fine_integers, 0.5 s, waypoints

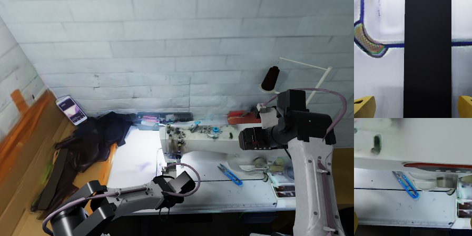R 279 -279 310, 48 2 -88, 4 -100 0, 94. L 230 39 33, 47 5 -88, -1 -100 -7, 67. Camera -85 0 821, 68 -1 -73, -3 -100 -1
27858,-27888,31018,-30363,-548,-7782,9400,23008,3882,3315,-29862,409,-7503,6708

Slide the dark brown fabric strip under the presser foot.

27868,-27881,31039,-30356,-544,-7799,9400,19581,2879,11652,-30150,-109,-8425,6808
